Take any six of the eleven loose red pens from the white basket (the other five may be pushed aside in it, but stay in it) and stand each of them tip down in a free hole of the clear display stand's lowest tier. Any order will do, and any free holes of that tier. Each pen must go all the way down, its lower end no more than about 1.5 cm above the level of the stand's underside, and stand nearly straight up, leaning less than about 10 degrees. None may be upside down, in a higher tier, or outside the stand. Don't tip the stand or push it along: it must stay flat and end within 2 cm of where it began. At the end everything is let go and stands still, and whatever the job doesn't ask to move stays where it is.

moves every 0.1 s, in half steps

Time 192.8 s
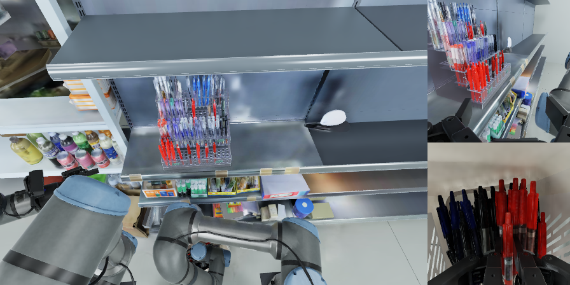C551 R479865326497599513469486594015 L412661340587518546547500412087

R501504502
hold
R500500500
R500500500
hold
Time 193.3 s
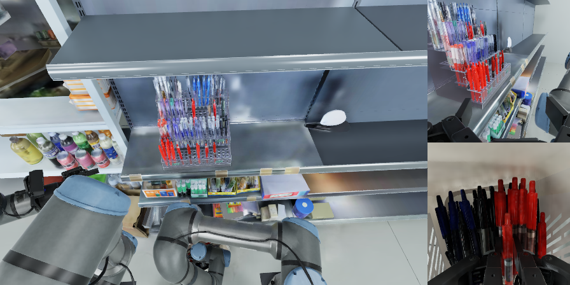C551 R479865326497599514469486594015 L412661340587518546547500412087

hold
hold
hold
hold
R501500502
R501500502500500500484
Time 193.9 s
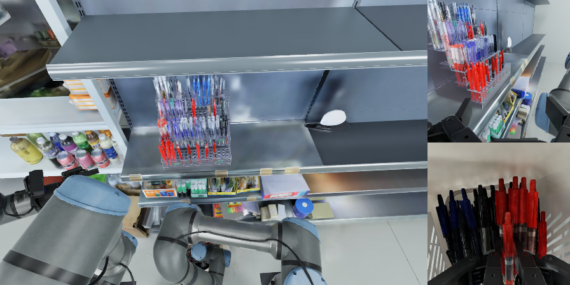C551 R479865326497599513469486594015 L412661340587518546547500412087

R501500502500500500484
R498500501500500500485
R498500501500500500488
R500500500500500500488
R500500500500500500488
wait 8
R499488498
R501476497
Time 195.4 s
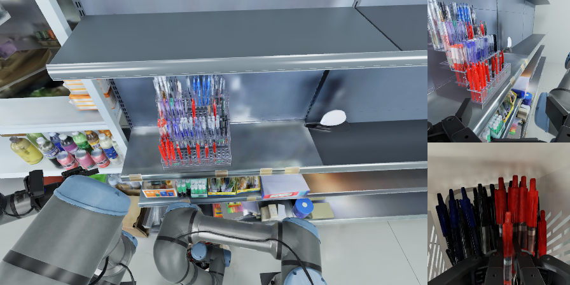C551 R480864326498599513469487594012 L412661340587518546547500412087

R498472497
R501472497
R504472500
R510466501
R505470501
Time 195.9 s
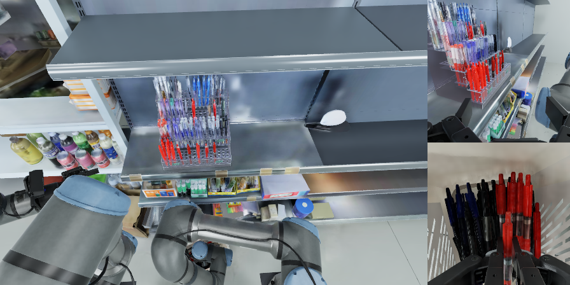C551 R481858326498599513469487594012 L412661340587518546547500412087

R507470500
R508470502
R511468503
R506472503
R503482501
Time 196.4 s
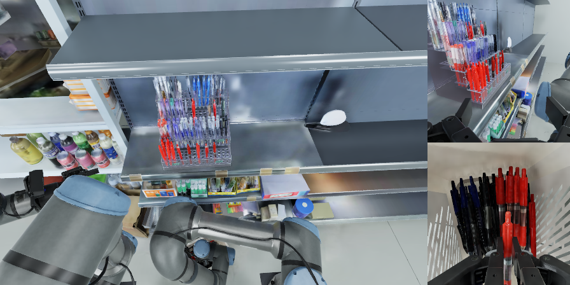C551 R484852326498599513469487594012 L412661340587518546547500412087

R498492501
hold
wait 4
R490490503502500503490
R469466513507502508490
R441426529512506516490
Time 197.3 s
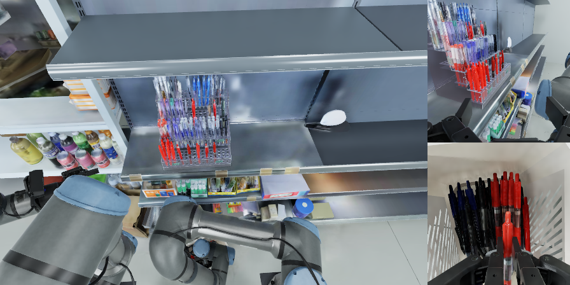C551 R480848328495599516471484594012 L412661340587518546547500412087

R412382544518510524490
R393340555523512533490
R383300561528516541490
R381262566529518550490
R393228566530522556490
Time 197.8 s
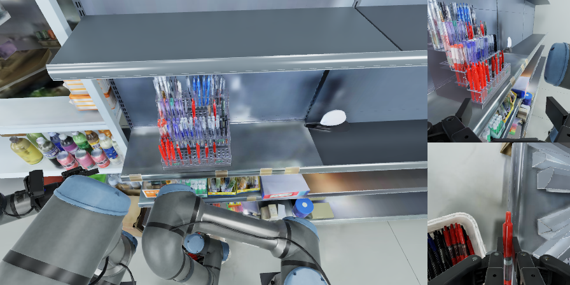C551 R456807341469588536490459591012 L412661340587518546547500412087

R412200564529526562490
R452300537518518540490
R473290534516520544490
R494260534517522550490
R496282530515520547490
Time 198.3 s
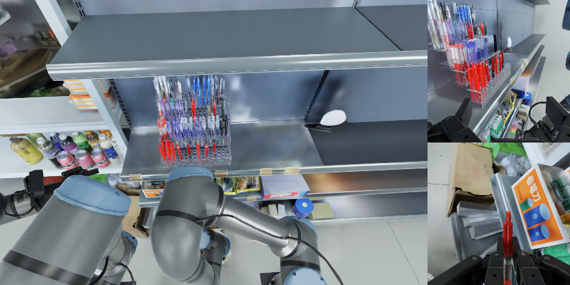C551 R447750351446563557525448582012 L412661340587518546547500412087

R519290526514520548490
R546276524510524554490
R544298521509520548490
R563314517507520549490
R588314516505522553490
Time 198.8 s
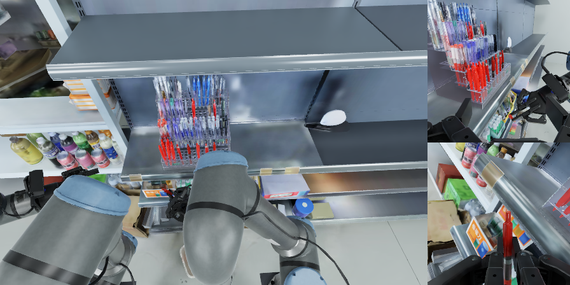C551 R456707356438537569555457572012 L412661340587518546547500412087

R634258520506530570490
R645296516503526565490
R645336511500522560490
R635372510499520554490
R615406508497516543490
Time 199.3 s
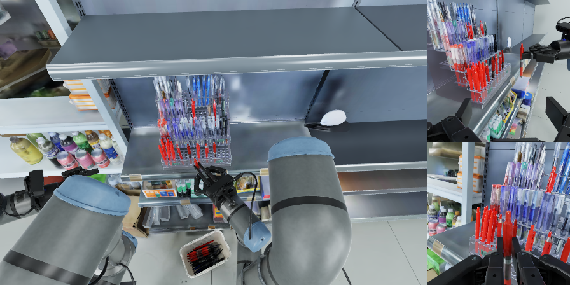C551 R488666359443506582581490558012 L412661340587518546547500412087

R588436505498512533490
R557464502498506520490
R523486500501502509490
R505498501
hold
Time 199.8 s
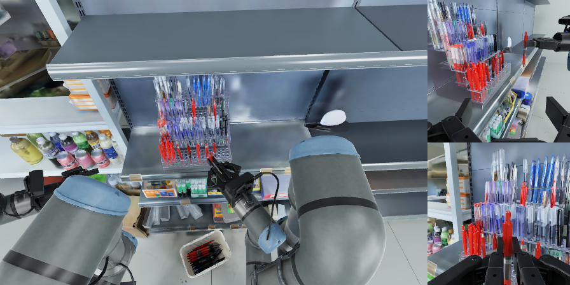C551 R497660360445499584584500555011 L412661340587518546547500412087

hold
hold
hold
R500502504
R501502518
R506504538
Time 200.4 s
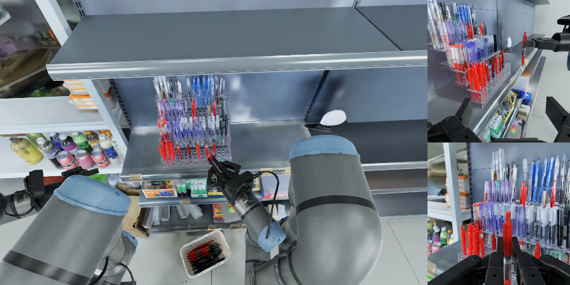C551 R497660361445500584584500555011 L412661340587518546547500412087

R512508560
R522512575
R533514585
R545516587
R551516581
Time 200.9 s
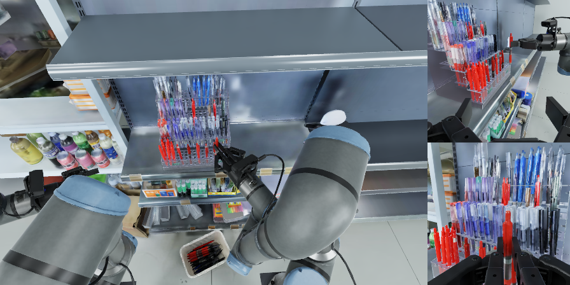C551 R502662377445499584584500555011 L412661340587518546547500412087

R551516565
R536510542
R518506520
R503502505
hold
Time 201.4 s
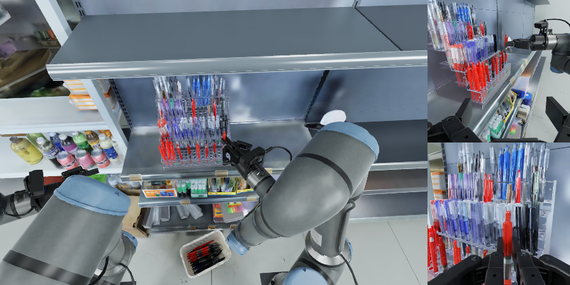C551 R509664386445500584584500555011 L412661340587518546547500412087

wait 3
R502506499497500499490
R502514499
R502526499
R500532500
R500524500
R500522500
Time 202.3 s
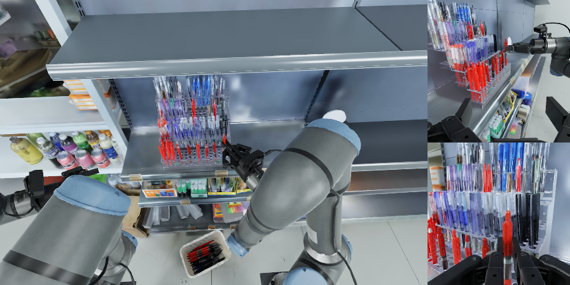C551 R510669386445501584584500555011 L412661340587518546547500412087

R502524499
R500522500
R500522500
R500524500
R500532500
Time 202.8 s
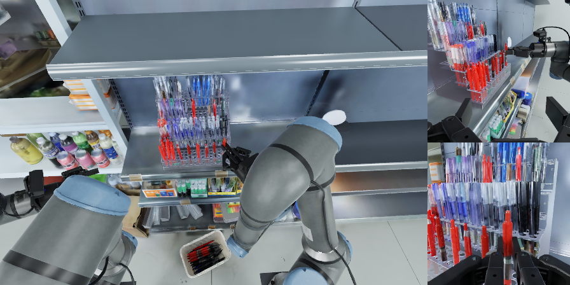C551 R510675386445501584584500555011 L412661340587518546547500412087

R500530500
R500522500
R500518500
R500514500
R500514500
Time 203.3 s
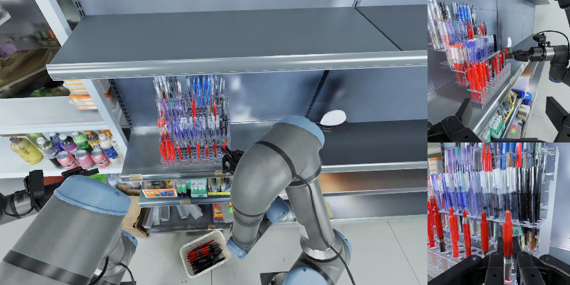C551 R510679386445501584584500555011 L412661340587518546547500412087

R500512500
R500508500
hold
R500500500500500500514
R500500500500500500508
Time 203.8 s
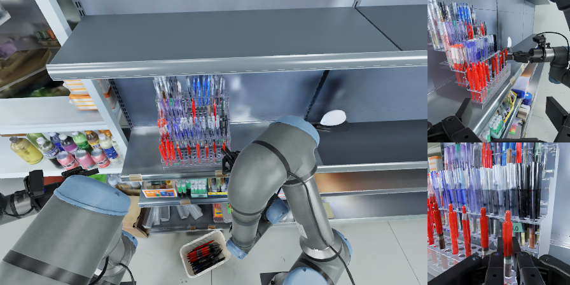C551 R510681386445501584584500555016 L412661340587518546547500412087

R500500500500500500508
hold
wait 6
R503498494
R507496489
R510496485
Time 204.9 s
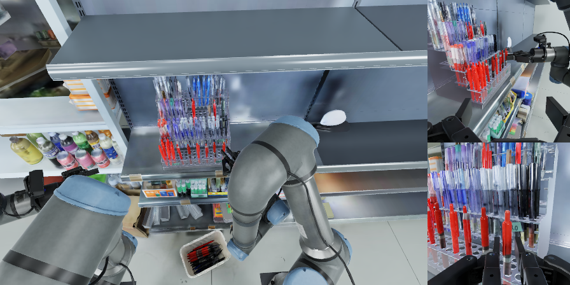C551 R510680385445501584584500555019 L412661340587518546547500412087

R507494489
R506496490
R506486487
R509480483
R511472482
